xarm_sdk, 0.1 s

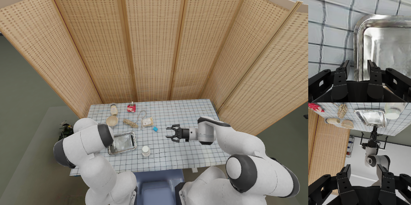R 359 -79 263, 15 98 -17, -97 11 -22, 50. L 349 431 30, 4 -17 -99, 26 -95 17, 35. Camera -69 43 1153, 63 -2 -78, -1 -100 1
right.set_servo_cartesian([359.3, -78.8, 262.7, -127.3, 74.1, -44.7])
right.set_gripper_position(502)
left.set_servo_cartesian([349.0, 430.5, 30.3, 170.2, 0.5, 15.5])
left.set_gripper_position(351)

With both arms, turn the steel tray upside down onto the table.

right.set_servo_cartesian([359.3, -78.8, 262.6, -126.9, 74.2, -44.4])
right.set_gripper_position(500)
left.set_servo_cartesian([350.2, 432.5, 28.5, 170.0, 0.3, 15.3])
left.set_gripper_position(346)
